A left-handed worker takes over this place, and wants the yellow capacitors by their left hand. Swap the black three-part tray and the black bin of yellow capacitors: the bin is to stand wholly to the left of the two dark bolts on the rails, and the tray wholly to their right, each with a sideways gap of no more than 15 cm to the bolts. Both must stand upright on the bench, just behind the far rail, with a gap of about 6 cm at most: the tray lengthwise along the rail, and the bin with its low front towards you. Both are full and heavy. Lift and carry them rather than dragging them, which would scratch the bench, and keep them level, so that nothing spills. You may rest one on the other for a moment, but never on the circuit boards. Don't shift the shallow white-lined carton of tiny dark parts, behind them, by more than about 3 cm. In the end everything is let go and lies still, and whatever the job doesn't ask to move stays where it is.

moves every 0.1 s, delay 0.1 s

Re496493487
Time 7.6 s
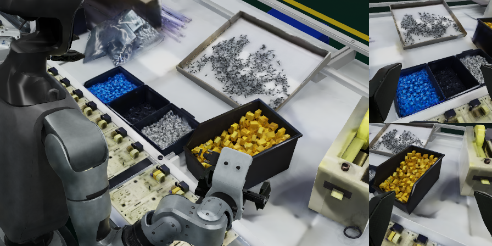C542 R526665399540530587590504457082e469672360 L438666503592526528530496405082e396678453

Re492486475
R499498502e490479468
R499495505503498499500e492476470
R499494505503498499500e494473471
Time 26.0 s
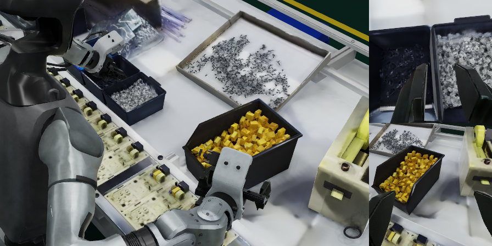C542 R526665399540530587590504457082e466645339 L460699519556571543555506417028e397651480

R506507514496505502500 L554484457
R512515529493510506487 L558486451499501499500
R516521540492514508487 L556489451
R520530550489518511480 L554489453500501501500
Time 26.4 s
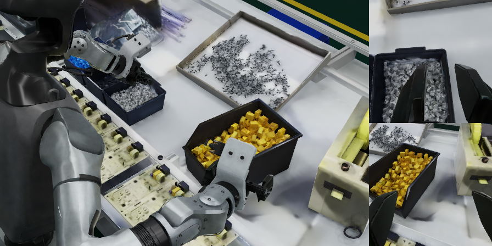C542 R530666406547534582586503449074e472646341 L481693504560568541554503416028e409658480

R521536553486521513486 L555490452500501500500
R521542553483522515481 L554490454
R519552549481522517487 L555490454500500500500
R516551543481520516484 L550493460
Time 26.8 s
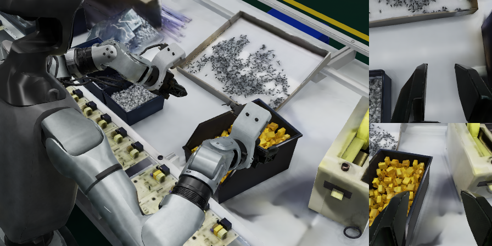C542 R540673428560547564571506430050e492651358 L502688486562568539553500415028e429662475

R515545537482517513490 L545496466
R512531525486513508491 L538499473502499500507
R509520517490509505500 L535499475502500499507
R507508507494505501500 L521499487
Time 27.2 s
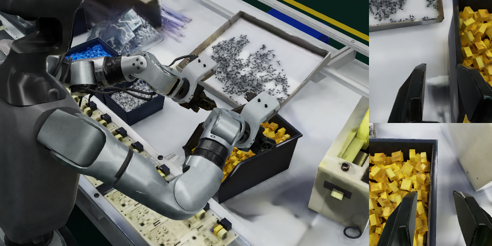C542 R544686441561566544556503417035e499656380 L517687473562568538553500415032e445661467

R504501504497501499500 L511498494
R502496503 L504496499
R501494506 L504495497
R501493506 L505494495
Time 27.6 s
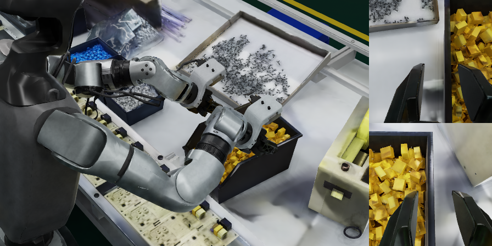C542 R546689441562569538552500415034e500656384 L520689472561568540554501416034e449659464

R501493506 L505494495
R500495505 L503495497
R500497503 L502497498
R499498503 L501498499
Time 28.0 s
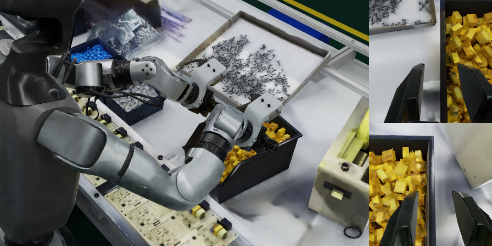C542 R546688442562568538553499415034e500656384 L521688471562568539553501415034e449659464

R499498502
R500498501
hold
hold
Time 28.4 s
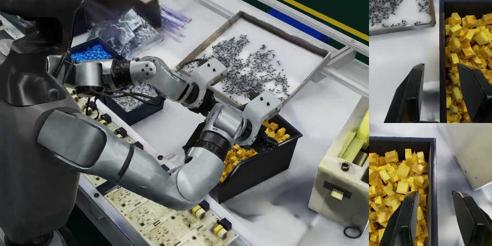C542 R546687442562567539554499416034e500656384 L521687471563567539553501415034e449659463

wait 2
R501507500 L501507499
R501515500 L501515499
R502525499 L500527500
R501531498 L500533500
R501527499 L500529500
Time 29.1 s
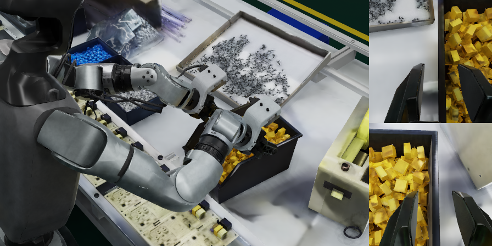C542 R546692443562568540554500416034e499657385 L522692470563567539552500415034e449661462

R501521499 L500523501
R501513499500500500466 L499513501500499501467
R500507498500500500466 L499508501500500501467
R500505498499500500479 L498504501500500501480
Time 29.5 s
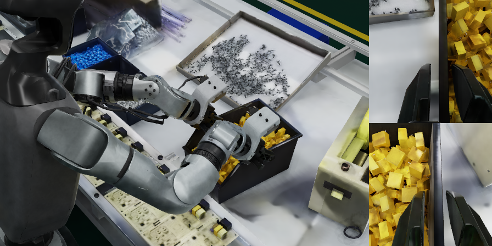C542 R546698443562567540554501416014e498659385 L522698470563567540553500415015e449662460

R500504498499501500492 L498504500500500501492
R499504498499501500492 L498504500500500501492
R499504498499501500492 L498504500500500501492
R501498499 L500498501
R502492500 L501492502
R503488501 L502487503
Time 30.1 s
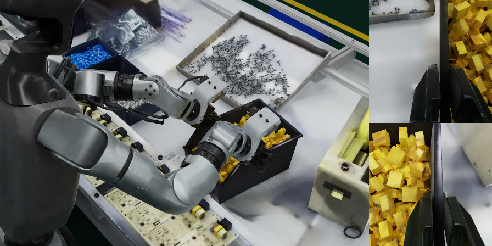C542 R546698443562567540554501416008e498659385 L522698470563567539553500415009e449662460

R504483503 L504482504
R505483503 L504483504
R506485504502500497491 L505485503
R507485504502500497491 L506486503501499497492
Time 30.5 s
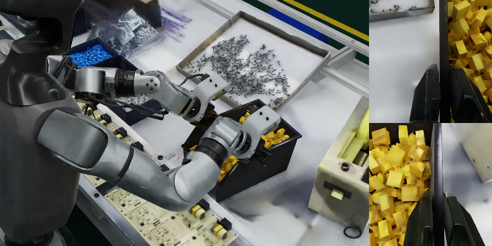C542 R545698442560570538554500416009e498658386 L521698470561570537552501414009e449661461

R507486504503500496491 L506486503502499496492
R507486504503500496491 L506486503502499496492
R507486504503501496491 L506486503502499496492
R507487504503501496491 L506487503501499496492
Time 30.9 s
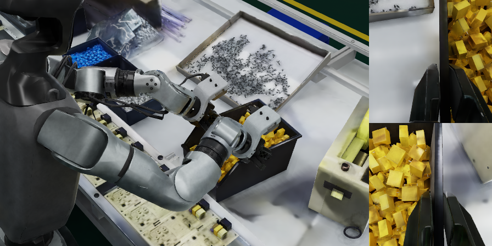C542 R545697442560571538554500416009e499658386 L521697470561570537552501414009e449661461

R507488504502501497491 L505489503501499497492
R505491503502501498491 L504491502
R504495501 L503495501
R502498499 L502499500
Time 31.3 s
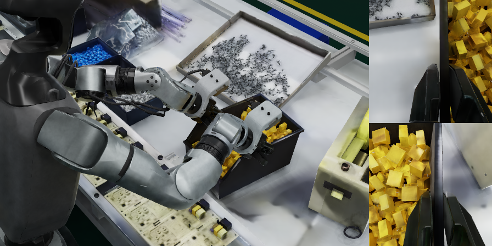C542 R547695444561569539554500416009e499657386 L522695471562568539552501415009e450660461

R502499499 L501499499
hold
hold
hold
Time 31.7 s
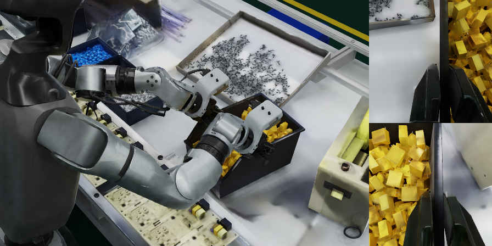C542 R547694444562568540554500416009e499657386 L523694471562568539553501415009e450660461

R499489502500499499491 L497490501500499500492
R497479504500498499491 L494480502500497500492
R491472510499496499491 L487473506499497499492
R486471515499495499491 L482473511499496499492
R477481525499495500491 L474481521500496500492
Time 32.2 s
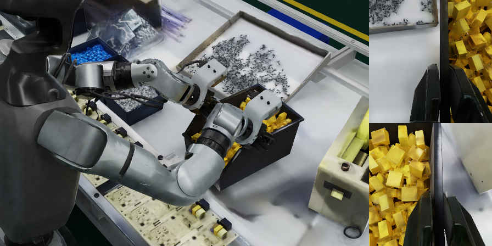C542 R546687446561567542556500417009e500656388 L521687473562567541555500417009e448660464

R471492532499496501491 L468492528499497501493
R462501542499496501491 L460500538500497502493
R459502547499496501491 L456502543500497502493
R457501551499495500491 L453502546500496502493
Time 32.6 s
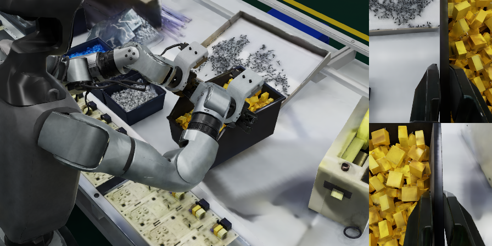C542 R536683458559567544560500420009e498656396 L510683484561566544559499419009e439661471

R457500552499495499491 L453501547499496501492
R463503546498496498491 L459504540499497501492
R465507541498496498491 L463507537
R476516528498497498491 L473518525498499501492
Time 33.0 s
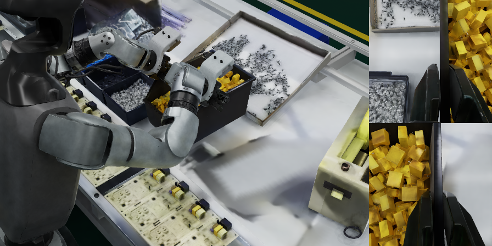C542 R522684475556568547563501423009e492655410 L495684500558566547563500422009e426661478

R482524521499498498491 L480524519
R491527511498498497491 L489529509
R496525507499499496491 L494528505
R499514503499499496491 L497518502
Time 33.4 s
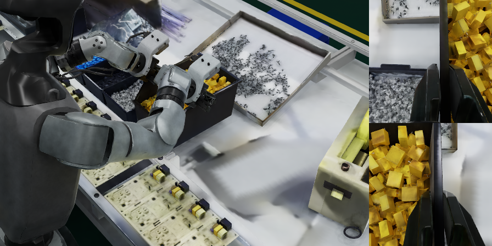C542 R516692482555569547564502424009e487655415 L489691506557567547564501423009e419662478

R498507502499499497491 L497511501
R498501502499498497491 L497505500
R497500502499498497491 L496504501
R497500502499498497491 L496504500
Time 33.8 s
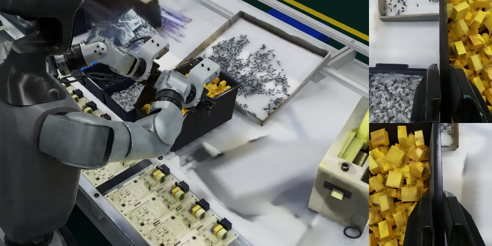C542 R516694482555569547564501423009e486656416 L489694506558567547563500422008e419663478

R497500502499498497491 L496504500
R497500502 L496503500
R498499502 L497503500
R498499501 L498502500
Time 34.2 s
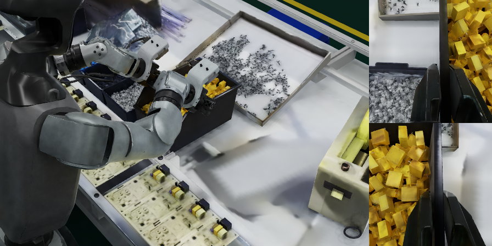C542 R516695482556568547565499424009e486656416 L489694506558567547563499423008e419663477

L498502500
L498502500
L499501500
hold
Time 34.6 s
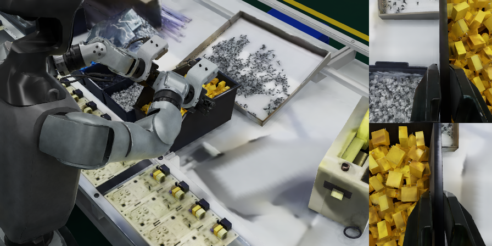C542 R516695482556568547565499424009e486656416 L488694506558567546563499423008e418664477

hold
R498503501500500499491 L497505501500499500493
R496506502 L496509501500499499493
R497510502 L497512501
R499511502 L499512502
R500508501 L501509502
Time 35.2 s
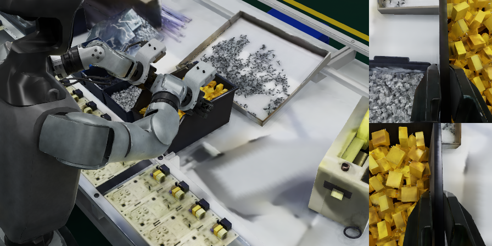C542 R515697482557568547565498424009e485656416 L487697506558568546564498423008e417664477

R500506501 L500508501
R499504500500500500519 L499506500501500500521
R499504500500500500519 L499505500501500500521
R495509497498499502515 L498507497499500502516
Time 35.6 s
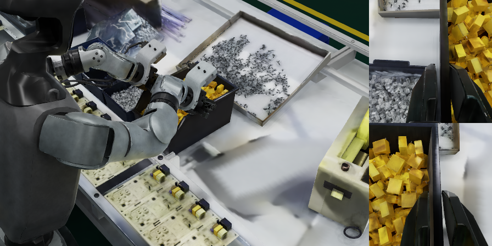C542 R517695484560563549564499423018e484656417 L488697507559565548564498423019e417665476

R491520492494498505500 L497510496498500503500
R491521491494498505500 L496511495498500503500
R491522491494498506500 L496512495498500503500
R492517493496499505500 L496510496498500503500
